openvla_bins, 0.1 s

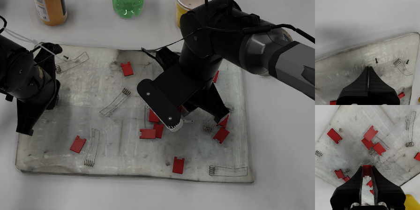R 42 0 734, -11 45 89, -64 -71 28, 15. L -184 -10 755, 5 20 98, 24 -95 18, 0. Camera 710, 7 -44 -89

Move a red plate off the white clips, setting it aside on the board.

128 128 128 128 128 128 0 128 128 128 128 128 128 0
